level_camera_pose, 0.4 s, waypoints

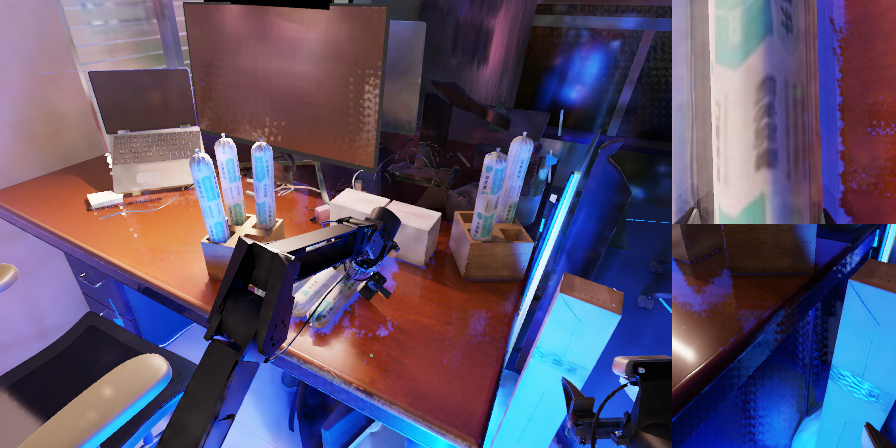R 381 503 360, -3 25 97, 100 1 2, 88. L 31 552 667, -12 79 60, 73 48 -49, 51. Camera 588, 0 53 85, 100 1 0
R595626340497525597600501502088 L508638417488579560573548451051

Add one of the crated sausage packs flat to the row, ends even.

L505637417483578560572551453051
